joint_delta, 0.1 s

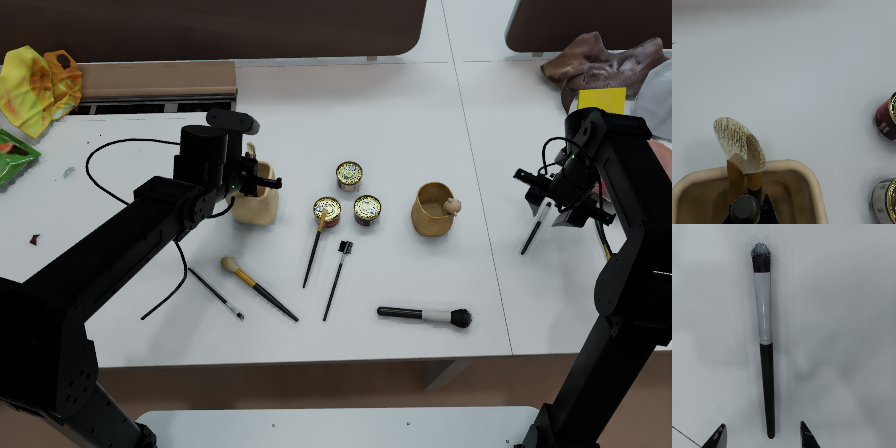R joints -12 119 100 -69 1 24, 398 -379 59, -1 1 -100, -57 -82 0, 32. L joints -17 101 70 -11 1 -2, 470 154 133, 69 -26 -67, -29 -96 7, 6. Camera -10 7 849, 45 0 -89, -1 -100 0

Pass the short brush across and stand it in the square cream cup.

R500500500500500500501 L501508498507509493496
